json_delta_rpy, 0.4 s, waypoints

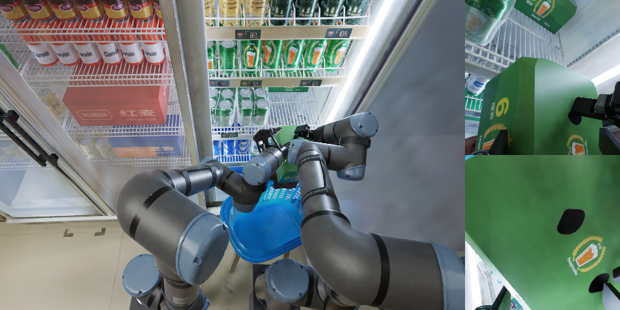R 495 -314 115, 40 32 -86, 26 86 44, 88. L 467 -246 129, 70 -46 -55, 0 -77 64, 88. Camera -135 -36 984, 54 0 -84, 3 -100 2

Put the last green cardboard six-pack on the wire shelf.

{"right": {"position": {"x": 30.3, "y": -9.1, "z": 10.0}, "rotation": {"roll": -0.1, "pitch": -1.7, "yaw": -3.1}}, "left": {"position": {"x": 30.6, "y": -19.1, "z": 15.0}, "rotation": {"roll": -1.4, "pitch": -2.6, "yaw": -4.0}}}
